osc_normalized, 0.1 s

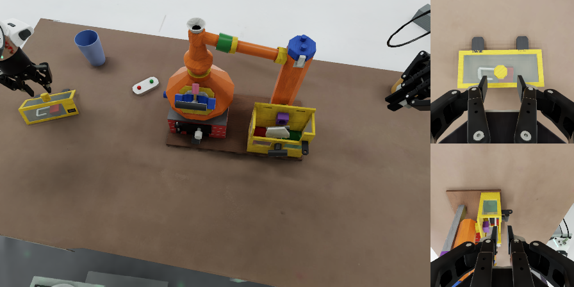R 538 -298 303, -8 41 -91, -100 -8 6, 17. L 560 621 85, 2 -1 -100, 43 -90 1, 48. Camera 140 4 763, 45 8 -89, 19 -98 1

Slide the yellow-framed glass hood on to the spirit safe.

[0.000, 0.000, 0.000, 0.000, 0.000, 0.000, 0.61, -0.001, -0.002, -0.021, 0.000, 0.000, 0.000, -0.10]
